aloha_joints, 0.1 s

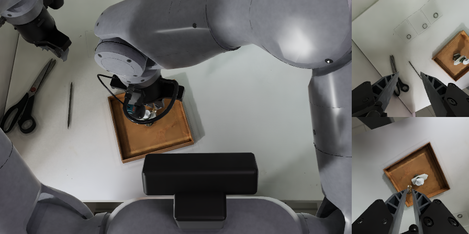R joints -141 101 141 -92 45 -3 54, 311 99 89, 0 -4 -100, 24 97 -3, 9. L joints 123 74 -83 -94 -114 37 -39, 410 311 138, 0 0 -100, -55 -84 0, 48. Camera -32 -4 856, 38 7 -92, 1 -100 -7
[2.143, 1.284, -1.456, -1.636, -1.984, 0.642, -0.685, 0.58, -2.462, 1.763, 2.454, -1.611, 0.790, -0.058, 0.950, 0.11]

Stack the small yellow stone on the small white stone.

[2.143, 1.284, -1.456, -1.636, -1.984, 0.642, -0.685, 0.59, -2.506, 1.836, 2.464, -1.520, 0.816, -0.039, 0.974, 0.05]
